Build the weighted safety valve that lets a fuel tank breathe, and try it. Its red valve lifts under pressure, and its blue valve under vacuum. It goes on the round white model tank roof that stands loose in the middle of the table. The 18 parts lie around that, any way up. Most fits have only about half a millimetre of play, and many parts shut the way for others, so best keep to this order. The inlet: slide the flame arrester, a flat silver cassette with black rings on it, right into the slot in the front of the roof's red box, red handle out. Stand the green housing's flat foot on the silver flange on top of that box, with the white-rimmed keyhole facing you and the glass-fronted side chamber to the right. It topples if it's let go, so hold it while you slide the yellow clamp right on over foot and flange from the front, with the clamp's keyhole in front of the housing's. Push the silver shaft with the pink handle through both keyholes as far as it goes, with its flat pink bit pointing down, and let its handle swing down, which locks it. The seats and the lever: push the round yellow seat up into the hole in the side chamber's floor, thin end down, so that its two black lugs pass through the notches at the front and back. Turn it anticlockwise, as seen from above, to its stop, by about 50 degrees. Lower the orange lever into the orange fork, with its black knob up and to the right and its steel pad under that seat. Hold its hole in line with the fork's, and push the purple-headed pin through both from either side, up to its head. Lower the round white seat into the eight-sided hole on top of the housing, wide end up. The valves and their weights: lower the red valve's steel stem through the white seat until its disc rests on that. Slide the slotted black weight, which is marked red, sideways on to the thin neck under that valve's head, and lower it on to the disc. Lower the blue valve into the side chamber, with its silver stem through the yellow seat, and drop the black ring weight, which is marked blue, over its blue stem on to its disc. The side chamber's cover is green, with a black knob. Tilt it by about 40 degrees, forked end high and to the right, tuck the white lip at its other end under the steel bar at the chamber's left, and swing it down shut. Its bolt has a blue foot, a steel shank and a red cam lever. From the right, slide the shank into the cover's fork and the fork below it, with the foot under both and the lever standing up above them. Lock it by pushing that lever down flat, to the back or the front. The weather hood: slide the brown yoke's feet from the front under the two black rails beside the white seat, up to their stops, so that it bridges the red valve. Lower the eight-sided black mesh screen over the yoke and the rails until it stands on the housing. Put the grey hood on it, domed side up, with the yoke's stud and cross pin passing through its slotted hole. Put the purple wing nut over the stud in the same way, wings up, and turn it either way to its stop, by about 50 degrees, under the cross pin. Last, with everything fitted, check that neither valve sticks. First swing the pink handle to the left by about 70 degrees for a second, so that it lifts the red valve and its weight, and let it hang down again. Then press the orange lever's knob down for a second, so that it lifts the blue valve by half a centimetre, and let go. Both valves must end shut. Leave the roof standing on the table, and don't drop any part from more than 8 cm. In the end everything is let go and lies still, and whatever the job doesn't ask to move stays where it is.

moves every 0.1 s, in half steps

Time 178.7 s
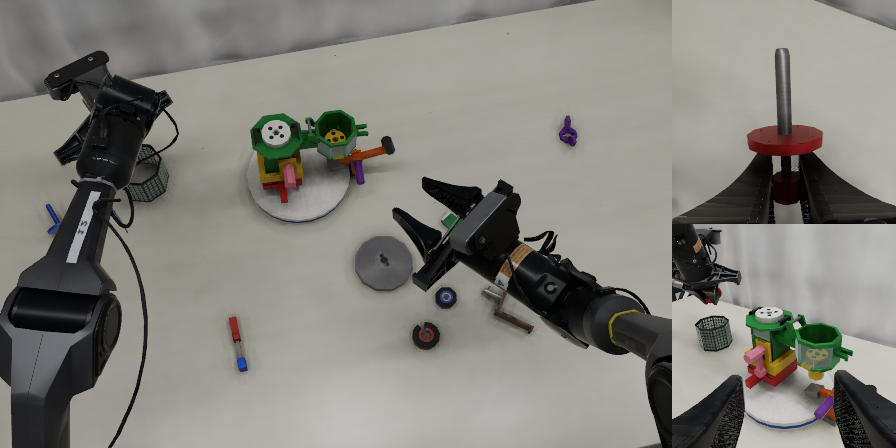C565 R521700352426516566566499575047 L419724388463586535580511559014

L533454508480576560490
L537452509480576562490
L539448509478576562490
L541446510477574564490
L545444510477574564490
